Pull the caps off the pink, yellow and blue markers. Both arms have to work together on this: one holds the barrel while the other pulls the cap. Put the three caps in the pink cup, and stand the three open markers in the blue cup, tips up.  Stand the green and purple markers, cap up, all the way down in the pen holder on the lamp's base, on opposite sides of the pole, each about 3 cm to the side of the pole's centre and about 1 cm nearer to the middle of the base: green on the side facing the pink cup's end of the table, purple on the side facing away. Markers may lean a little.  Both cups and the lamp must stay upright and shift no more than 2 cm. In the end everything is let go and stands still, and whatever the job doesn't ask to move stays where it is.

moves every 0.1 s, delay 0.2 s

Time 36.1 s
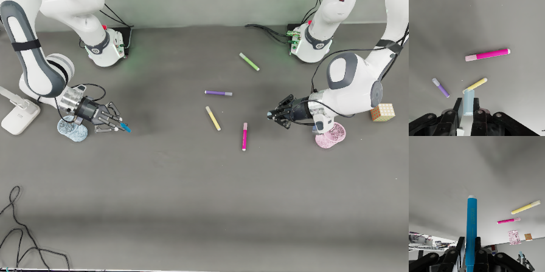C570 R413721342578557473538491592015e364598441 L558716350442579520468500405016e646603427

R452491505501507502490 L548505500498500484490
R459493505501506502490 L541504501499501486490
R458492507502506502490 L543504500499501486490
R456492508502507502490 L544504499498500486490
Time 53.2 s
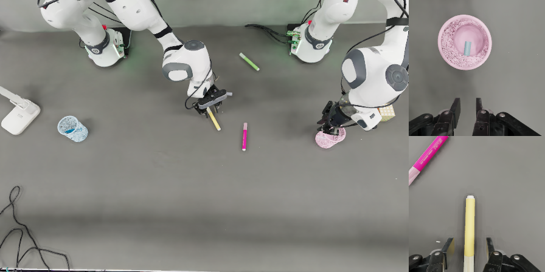C570 R499758370515594470411500455045e412621428 L606726341486599503487501401023e613597440

R504509501
R503509501
R503507502500503499500
R503505502500503499500
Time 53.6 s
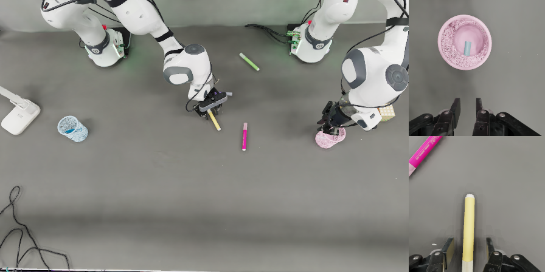C570 R500761369515594470411500454045e414623426 L606726341486599503487501401023e613597440

R503502502500503499500
R503501502499503499500
R502500503499503499500
R502500503499503499500
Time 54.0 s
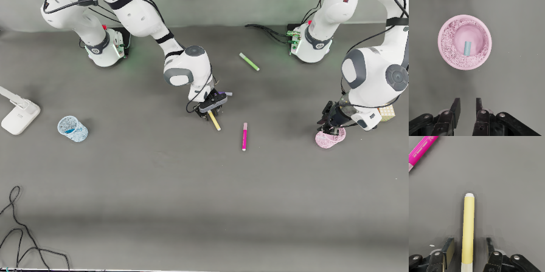C570 R500763369515594470411500454045e415624426 L606726341486599503487501401023e613597440

R502500503
R501500502
hold
hold
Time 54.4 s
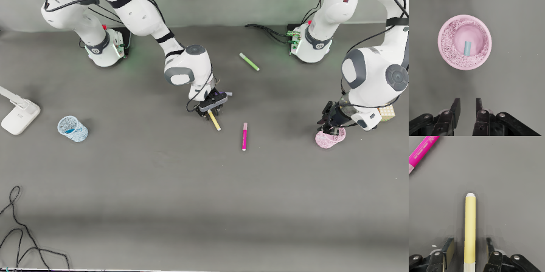C570 R500763370515594469410500456045e415624427 L606726341486599503487501401023e613597440

hold
hold
hold
hold
